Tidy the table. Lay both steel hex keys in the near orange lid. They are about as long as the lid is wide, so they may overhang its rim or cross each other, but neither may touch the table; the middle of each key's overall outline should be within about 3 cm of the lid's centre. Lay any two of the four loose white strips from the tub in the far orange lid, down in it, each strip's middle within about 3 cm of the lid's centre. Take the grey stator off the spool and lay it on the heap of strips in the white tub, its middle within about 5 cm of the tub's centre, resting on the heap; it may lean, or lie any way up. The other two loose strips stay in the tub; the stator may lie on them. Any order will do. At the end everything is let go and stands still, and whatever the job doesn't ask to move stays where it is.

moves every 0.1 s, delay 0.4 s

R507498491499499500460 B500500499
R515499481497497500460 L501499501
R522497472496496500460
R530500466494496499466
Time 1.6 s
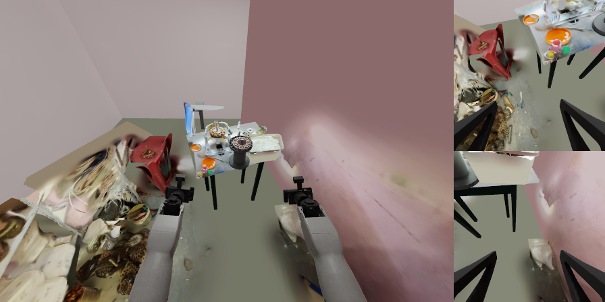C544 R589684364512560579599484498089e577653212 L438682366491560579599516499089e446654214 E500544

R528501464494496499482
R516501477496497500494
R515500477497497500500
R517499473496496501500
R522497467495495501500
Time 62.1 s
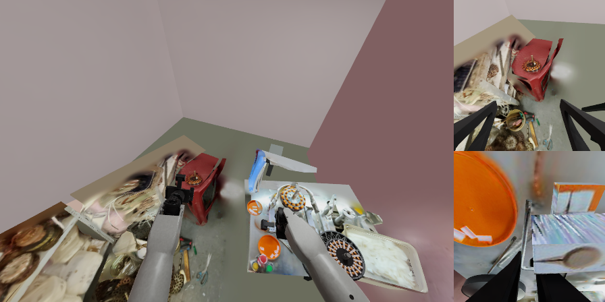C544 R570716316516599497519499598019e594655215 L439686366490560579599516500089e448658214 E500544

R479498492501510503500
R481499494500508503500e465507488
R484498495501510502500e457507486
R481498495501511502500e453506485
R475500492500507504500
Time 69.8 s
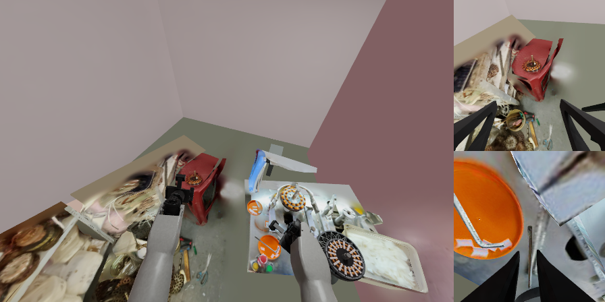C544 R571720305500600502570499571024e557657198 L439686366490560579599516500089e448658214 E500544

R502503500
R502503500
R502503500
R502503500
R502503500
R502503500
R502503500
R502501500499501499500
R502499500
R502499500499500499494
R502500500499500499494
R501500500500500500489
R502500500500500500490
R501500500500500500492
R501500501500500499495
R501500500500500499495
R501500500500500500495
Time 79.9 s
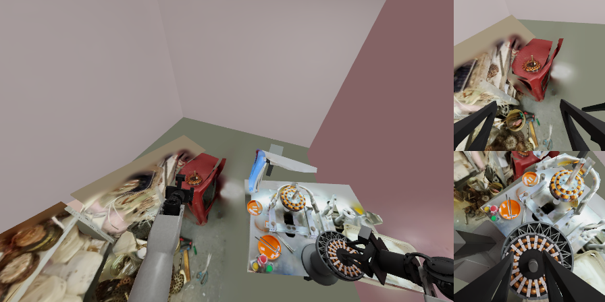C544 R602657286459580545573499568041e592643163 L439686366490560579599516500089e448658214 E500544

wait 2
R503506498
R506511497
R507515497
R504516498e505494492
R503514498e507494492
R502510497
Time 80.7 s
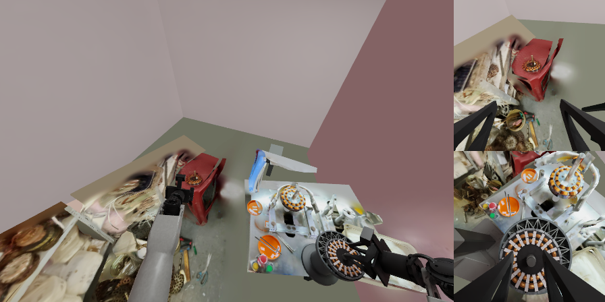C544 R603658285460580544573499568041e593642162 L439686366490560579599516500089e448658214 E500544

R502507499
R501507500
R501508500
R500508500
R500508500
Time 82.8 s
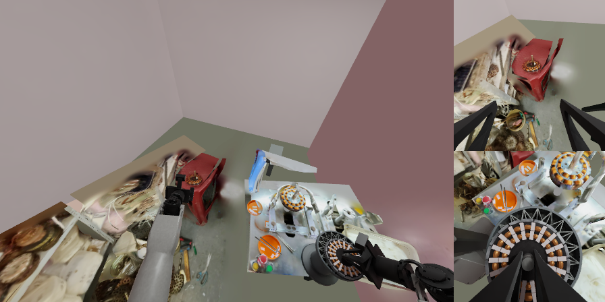C544 R605668285460580545573499568016e592641159 L439686366490560579599516500089e448658214 E500544

R505435516506498498490e543491512
R516452515504498498490e546487511
R527473511502497497490
R537489508500499497490
R525491506e526488503
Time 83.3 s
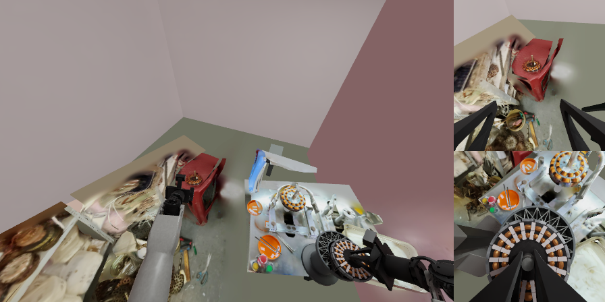C544 R607659283460582541575503566016e598640160 L439686366490560579599516500089e448658214 E500544

R521488508502498498490e528486503
R523487507501497499490
R534489508500498498490
R529489510502500497490e524487506
R526491510501499496490e527484506
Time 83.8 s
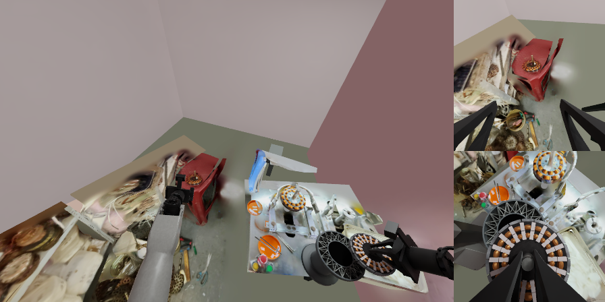C544 R621653286464584539575501566016e614634163 L439686366490560579599516500089e448658214 E500544

R524493509500497497490
R532496508498498496490
R525493510500500496490
R522498510499499494490e523485509
R520506510496498493490e527482511
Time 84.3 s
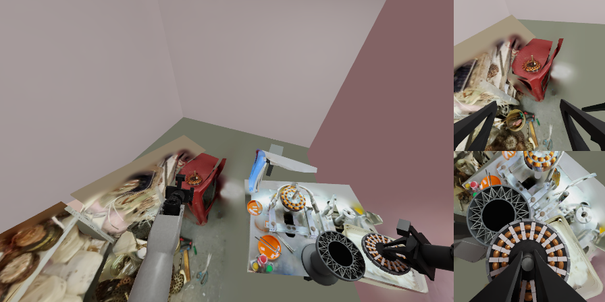C544 R634654286466587535574502567016e625628164 L439686366490560579599516500089e448658214 E500544

R523512509493498491490
R524515510493499489490
R521516512493499488490
R514512512494498491490
R511508513496499492490
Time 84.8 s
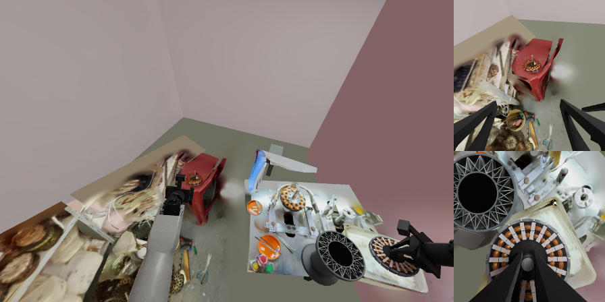C544 R645662286473593525574504567016e634622168 L439686366490560579599516500089e448658214 E500544

R512504515498499492490
R512503516499499492490
R511499515499499494490e506501516
R510496515500500495490e503504514
R507494516502500497490
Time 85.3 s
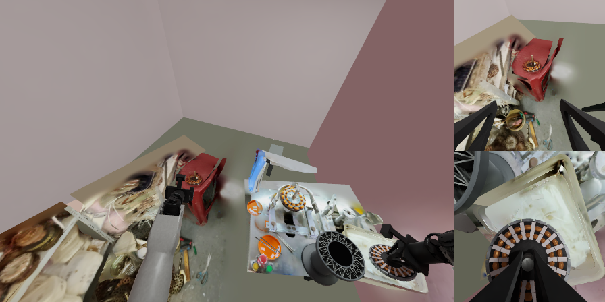C544 R652677285487599509574504568015e643617173 L439686366490560579599516500089e448658214 E500544

R505493515504500498490
R504493514504499498490
R504494513503499499490
R504494513503499499490
R505493514504500498490
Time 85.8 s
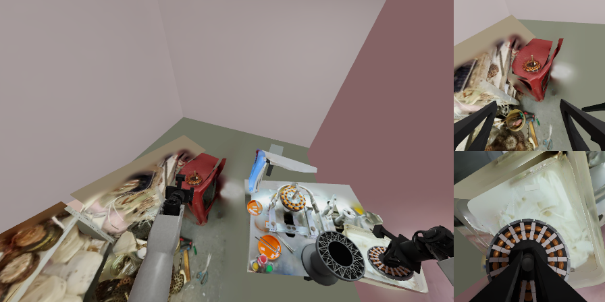C544 R654683285493600503574503568015e644617177 L439686366490560579599516500089e448658214 E500544

R505492514504500498490e496508505
R504491512503500498490e496507505
R503491511503500499490
R504491511504499499490
R504491511504499498490
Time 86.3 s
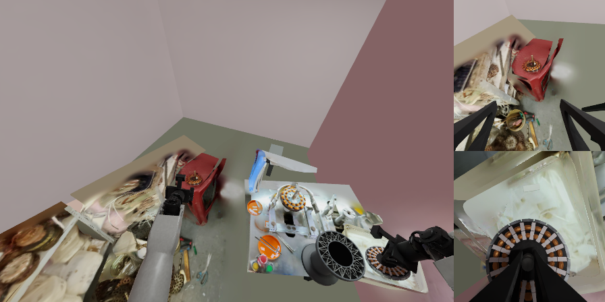C544 R654685286493600503574504568016e643618178 L439686366490560579599516500089e448658214 E500544

R504491511503500498490
R503492509
R501493506
R501494504
R501495503
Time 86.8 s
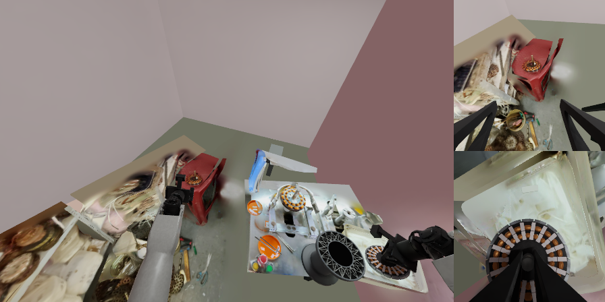C544 R655685287493600504573502568016e642620178 L439686366490560579599516500089e448658214 E500544

R501497502
R501498501
hold
hold
hold
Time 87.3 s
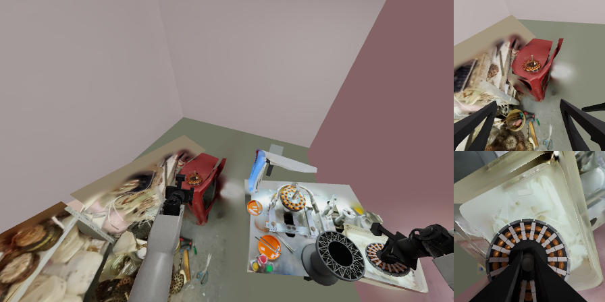C544 R655684289494600505573501568016e642620179 L439686366490560579599516500089e448658214 E500544

hold
R500503500
R500505500
R500508500
R500510500
R500508499500500501527
R500504499500500501527
R501504499500500500524
R497513492498500501506
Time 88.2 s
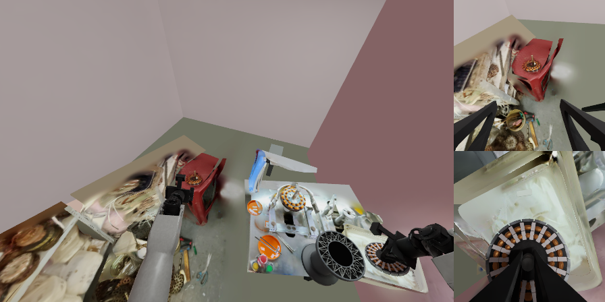C544 R655684289494600505573501568016e642620180 L439686366490560579599516500089e448658214 E500544

R495517489
R496517489497500501500
R496512491
R498496497
R497483501e502498499
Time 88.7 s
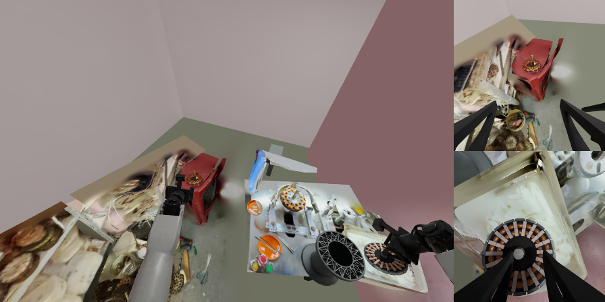C544 R657681292496600509573497568041e643620181 L439686366490560579599516500089e448658214 E500544

R496470499504500504500e497499490
R495462497509500508500
R495467490512500511500
R492479484511500512500
R491483483510500513500e479508475
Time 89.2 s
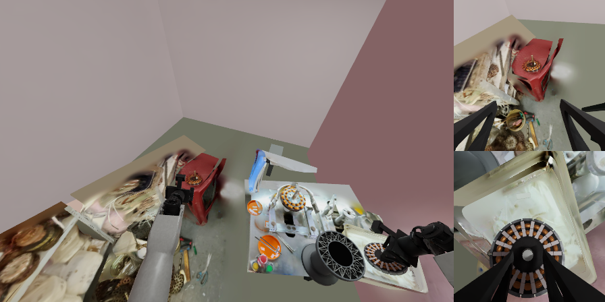C544 R655680291493599507573500568041e641621179 L439686366490560579599516500089e448658214 E500544

R493480485511500513500e482505478
R497487491506500507500
R499498496
R496505498
R499502499
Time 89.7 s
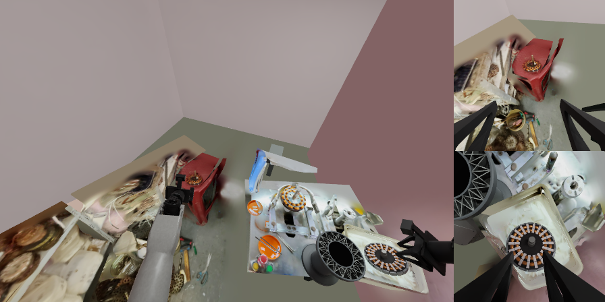C544 R654663287475593528573499568041e634623170 L439686366490560579599516500089e448658214 E500544

hold
hold
hold
hold
hold
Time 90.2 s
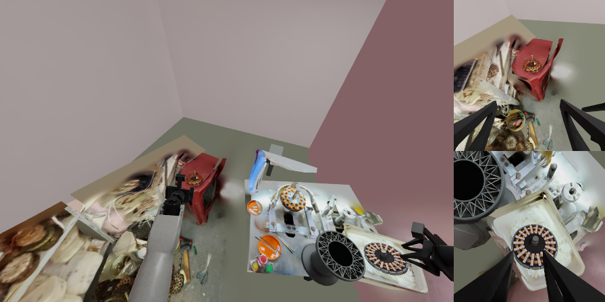C544 R653661286471591531573500568041e633623167 L439686366490560579599516500089e448658214 E500544

hold
hold
hold
hold
hold
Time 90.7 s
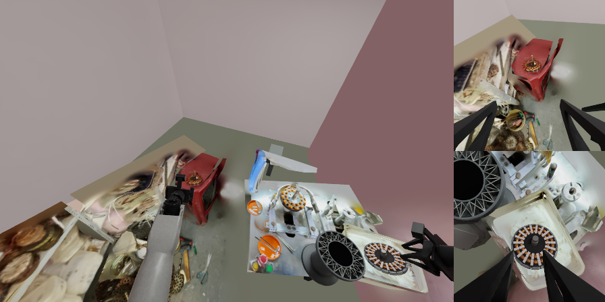C544 R653661286472591531573500568041e633623167 L439686366490560579599516500089e448658214 E500544

hold
hold
